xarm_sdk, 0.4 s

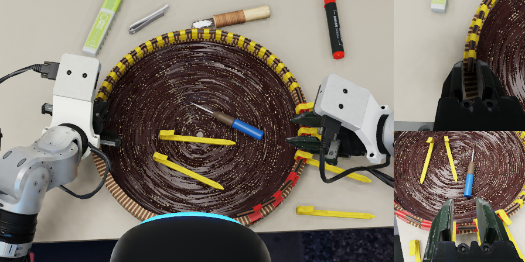R 295 -127 95, 25 79 -56, 95 -30 -1, 25. L 354 153 47, 73 -13 -68, -18 -98 0, 14. Camera -2 0 864, 36 1 -93, 1 -100 -1
right.set_servo_cartesian([295.4, -126.6, 95.5, -179.1, -56.3, 71.6])
right.set_gripper_position(253)
left.set_servo_cartesian([353.6, 153.5, 46.7, -179.9, -47.5, -10.5])
left.set_gripper_position(146)

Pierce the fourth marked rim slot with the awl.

right.set_servo_cartesian([317.5, -90.7, 77.6, -178.4, -50.6, 66.3])
right.set_gripper_position(260)
left.set_servo_cartesian([352.2, 153.6, 46.7, -179.8, -47.6, -9.9])
left.set_gripper_position(0)
